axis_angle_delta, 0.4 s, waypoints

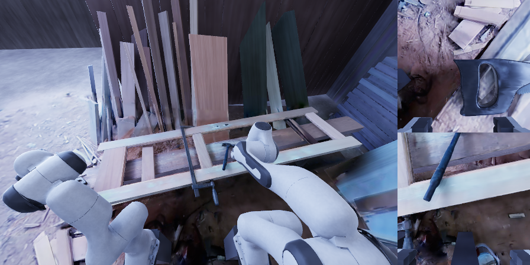R 334 -308 315, 2 1 -100, -1 -100 -1, 77. L 351 815 132, -4 -5 -100, 65 76 -6, 52. Camera -126 -14 1059, 68 -2 -74, -4 -100 -1

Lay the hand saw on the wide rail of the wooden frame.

right gripper: 7.7
left position: -1.0 1.1 -9.5; rotation: 0.79 -0.27 0.55 1.5; gripper: 5.4
